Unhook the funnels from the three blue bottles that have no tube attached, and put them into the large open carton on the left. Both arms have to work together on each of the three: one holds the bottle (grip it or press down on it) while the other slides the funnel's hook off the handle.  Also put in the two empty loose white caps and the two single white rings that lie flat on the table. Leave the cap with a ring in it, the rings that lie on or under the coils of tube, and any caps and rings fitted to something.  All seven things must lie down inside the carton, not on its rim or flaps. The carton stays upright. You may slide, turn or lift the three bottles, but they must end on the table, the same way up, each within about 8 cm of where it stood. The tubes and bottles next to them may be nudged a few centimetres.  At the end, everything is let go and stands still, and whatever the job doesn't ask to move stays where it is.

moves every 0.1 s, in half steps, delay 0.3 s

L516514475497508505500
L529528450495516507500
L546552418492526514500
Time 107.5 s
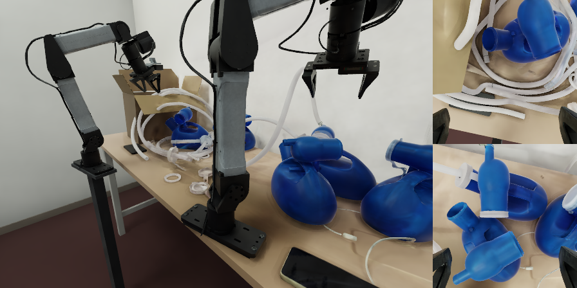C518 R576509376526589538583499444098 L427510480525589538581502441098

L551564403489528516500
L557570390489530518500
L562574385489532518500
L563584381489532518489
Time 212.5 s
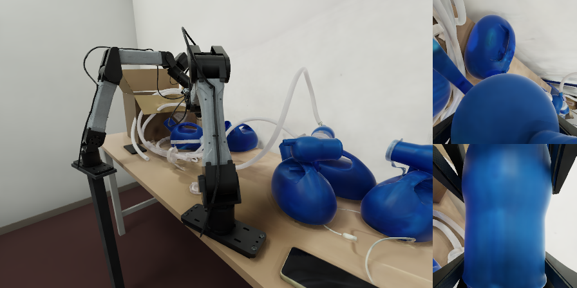C518 R490528492520512597578438492055 L485518498576565497563425479068

R492492501504498501525
R494492501502498502522
R514500499500506502500 L492496503
R520504500498508500500 L491492506
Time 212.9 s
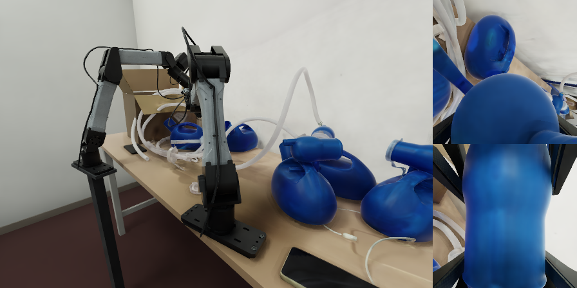C518 R488527492518512598578438493067 L486518498576565497563426479068

R520506500498510500500 L491492506
R520506500498508500500 L494492501
R518506501498508500500 L494492499
R516506501498506500500 L494492499
R510504500498506500500 L494492499
R505498481 L496492499
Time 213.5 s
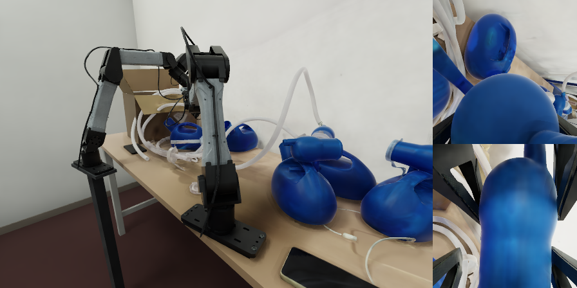C518 R486526492516510598578438494078 L487519498575566497564426478068

R501490459500504502500 L498492498
R493490440 L499490496
R491492430 L500490498
R481498432 L500490500
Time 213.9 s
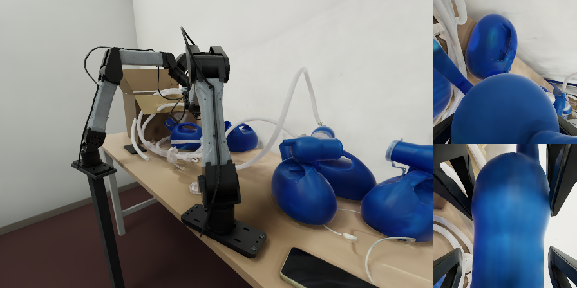C518 R487526491518510598578438492078 L486519498575566497564426478068

R478508437498498500500 L500490500
R484512456 L500490500
R491510475 L500490500
R494508487 L500492500
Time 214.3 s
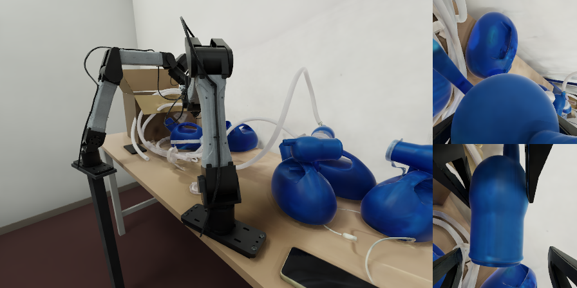C518 R487524482520510598578438491078 L486519497575566496564426479068

R494510489 L500492500
R494510489 L500494500
R494510489 L500494500
R492508491 L500496500
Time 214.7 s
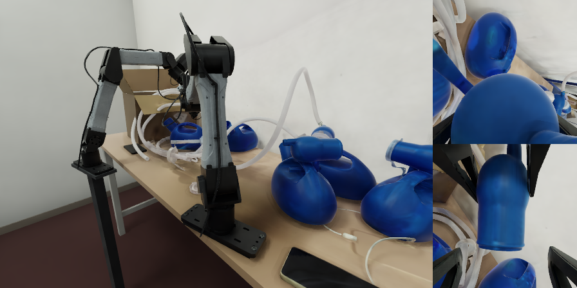C518 R486524479520510597577437491078 L486519498575566496564426478068

R495500495
R498496498
R500496500
hold
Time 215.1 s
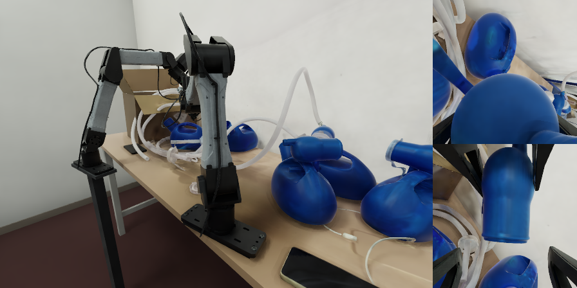C518 R486526477519511597577437492078 L486519498575566497564426478068

hold
hold
hold
hold
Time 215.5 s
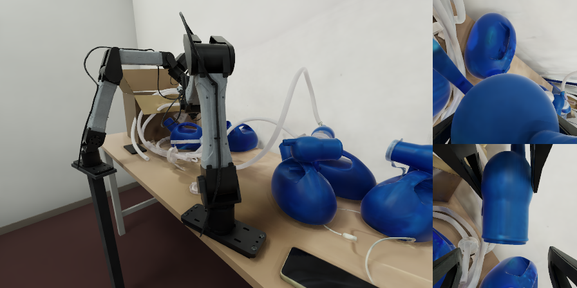C518 R485525477519510598578438491078 L486519498575566497564426478068

hold
R516492477496500511500 L478496504507504507490
R532482453494502523500 L458492506515506514490
R555476421488504537500 L430484509524510522490
R569472402486508545500 L410482510531512527490
R581486385479510551500 L393476514536514532490
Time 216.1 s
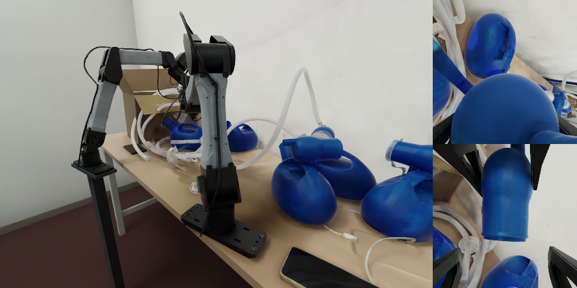C518 R486525475519511597579439492078 L485518498575566497564427476068

R579502378473508554500 L385476515539514535490
R574514372471508554500 L383474517539514535490
R571520369469506554500 L383476515539516535490
R565524366469506554500 L383476515537516538490
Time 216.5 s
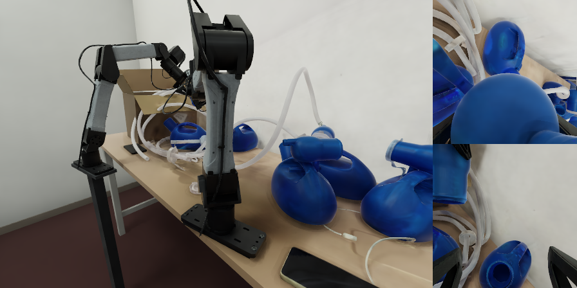C518 R497514459520515597590458488078 L473511501570572505567437462068

R560526365468506557500 L385476517537516538490
R550526363468504559500 L386476521537516538490
R540524364468504561500 L386480521537516538490
R525508371475502562500 L389482527535516536490
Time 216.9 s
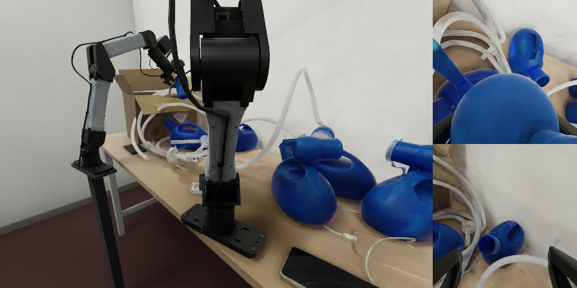C518 R511506437521523595597483483078 L457502505562577518571455446068

R514494375483502560500 L393484528533516537490
R504490389488500555500 L401490537531518535490
R498490403489500551500 L406498540529518535490
R491492420492500546500 L411514549525516536490
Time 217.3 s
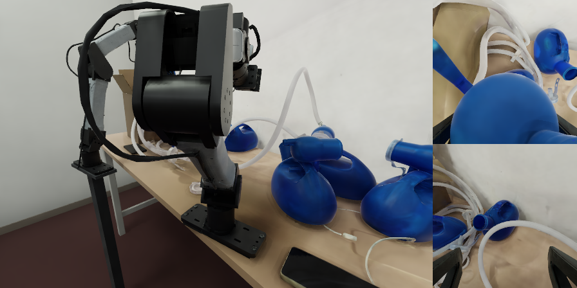C518 R523502413522534591596511473078 L438493510553578533572480434068

R490496433494500544500 L417524556521516537490
R487500441497498539500 L422530561517516536490
R490498447499500537500 L426534564514516534490
R496502456500498535500 L430550570508516535490
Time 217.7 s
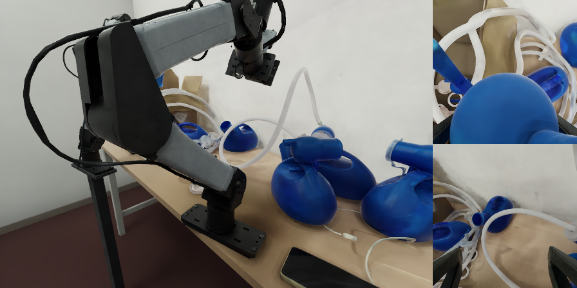C518 R528498399524537589589527464078 L425489516546577543570499428068

R501508463503498536500 L430564574505516538490
R514520465505500538505 L429574580501518540490
R520526464507500539505 L430578582501520540490
R535534459512502543505 L432582584499520539490
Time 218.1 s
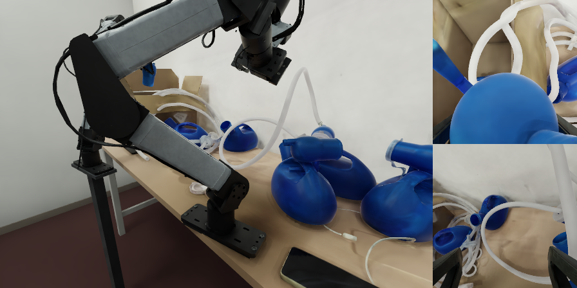C518 R532496389529540587580540455078 L412489524538577551565516426068

R549540454516502544500 L436588581497518537490
R565556445521504547500 L445590579494516536490
R576566439521506549500 L453592576494514532490
R580578438524506551500 L461594566491512528490
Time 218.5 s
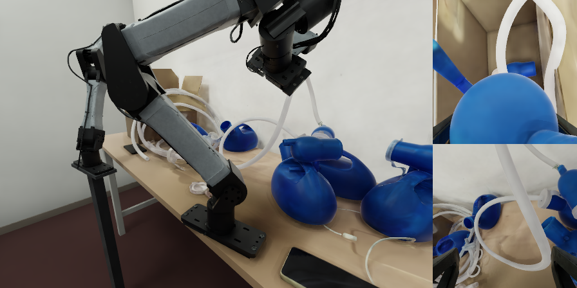C518 R542502380530545584565555447084 L401496535529581550555529422068

R582588440526508550500 L464596558491512526490
R574590450527508550500 L468600549486510523490
R568588459529508549500 L470604544484508521490
R558574475528508544500 L475600539483506519490
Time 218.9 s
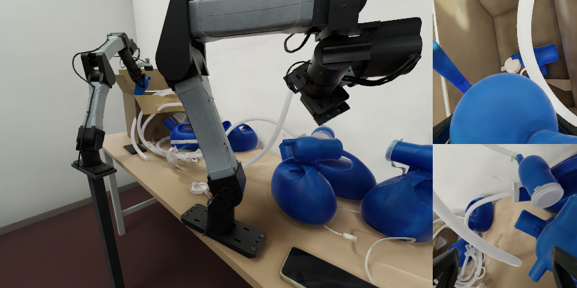C518 R559516368524547585542574447085 L394505544521584549545536419068

R550564485528508542500 L478602533481506518490
R538544497527508534500 L482596526481504516490
R531532502526508532500 L484590521480502512490
R520518507521506525500 L488582512481500510490
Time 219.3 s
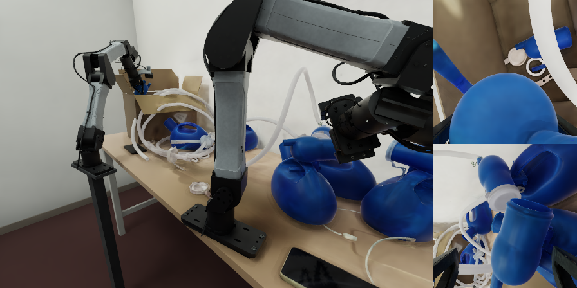C518 R570532361516545588520586453085 L390514548516587546538538416068

R512508508518504521500 L489574506481498508490
R505498507515504517500 L492566503483498505518
R501492508515502516500 L492552503485498505518
R501490508515502514500 L494548503487498505516
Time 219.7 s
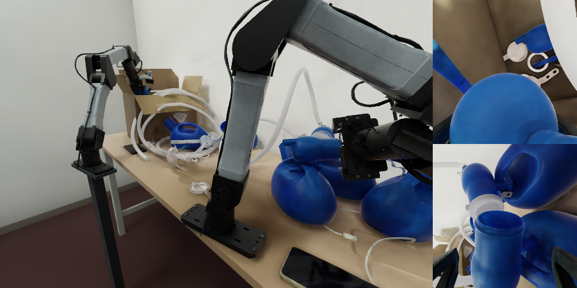C518 R575540360513541590508590458085 L389521551513590542535536413068

R501488508514502512500 L494550501484498503500
R499488508514502512500 L494550501484498503500
R499486508514502512500 L494550499484498503500
R498488509512502510500 L494546499486498503500
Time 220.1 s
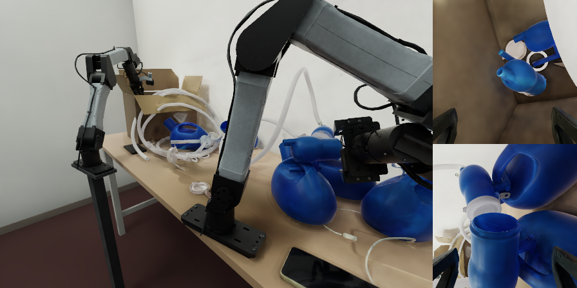C518 R575541360513540591507591459085 L389521551512590543534536413084

R495488507508500509500 L495536497488498502500
R495490505505500505500 L497520496492500501500
R496496503 L500506498
L499500496
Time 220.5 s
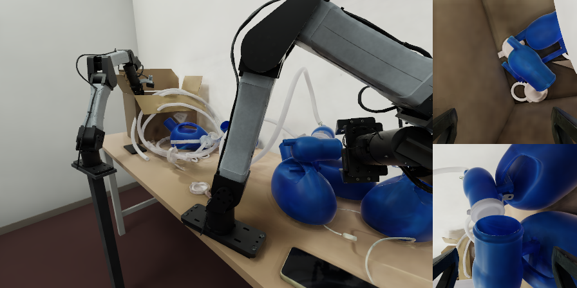C518 R576540361513537592504593462085 L388526551511591539535533412084

L500494498
L500492498
L500490500
L500490500
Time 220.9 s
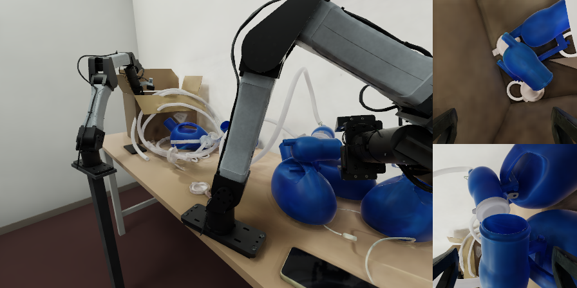C518 R575539361512535593502593464085 L388528551511593535535530411084

L500492500
L502496500
L502496500
hold
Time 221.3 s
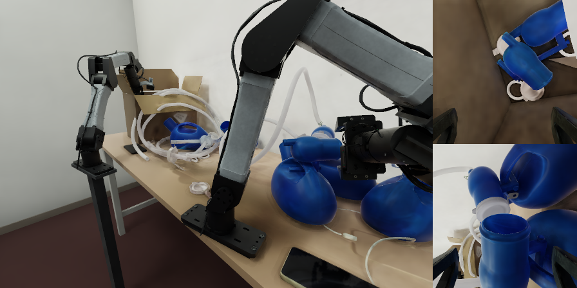C518 R575539361512535593502593464085 L388528551511593536534530411084

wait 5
L511476482499500496500
L519454462499498492500
L540428444499498486500
L558414428500496480500
L590404412501496473500
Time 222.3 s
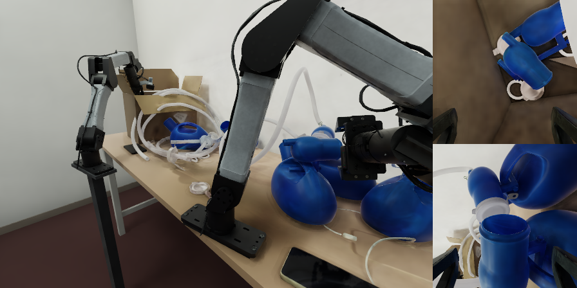C518 R576539361512535593502593464085 L388527550511593536534530411084

L610404400500496467500
L623422394495498464500
L627440393492498465500
L631466393483498464500
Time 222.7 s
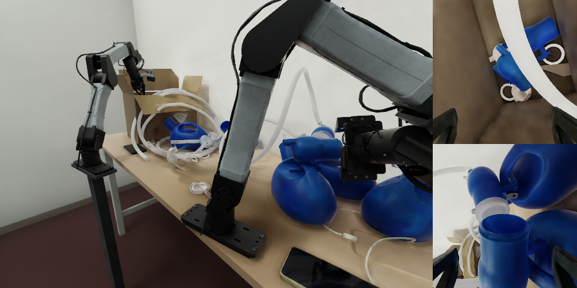C518 R575539361512535593502593464085 L396515542517591538537530412084

L635486392477498466500
L639502395475500466500
L643504403477500466500
L645506406477500464500
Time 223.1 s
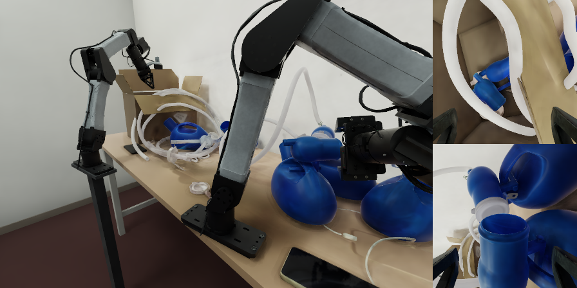C518 R575539361512535593502593464085 L416505525531588536538523410084

L646506410479500461500
L646510410477500462500
L648510408477500462500
L650508407477502462500
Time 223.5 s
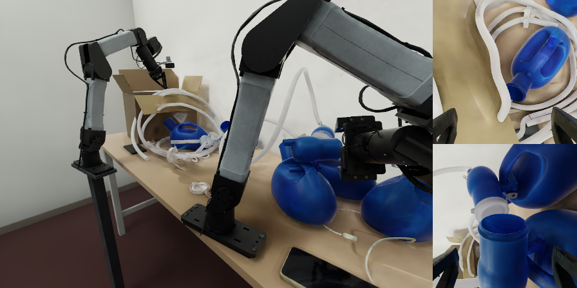C518 R575539361512536593502593464085 L438507508544587523535507407084

L649510405476502460500
L647510406476502460500
L647508404476502460500
L649504401476504458494
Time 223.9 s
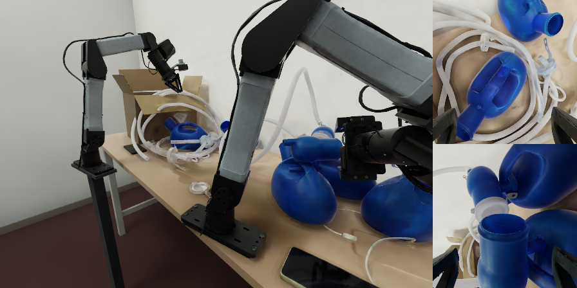C518 R575539361512536593502593464085 L460512491556582510530491405084

L648502399476504456494
L646508400474504458495
L648514399472504458500
L650522399472506460500
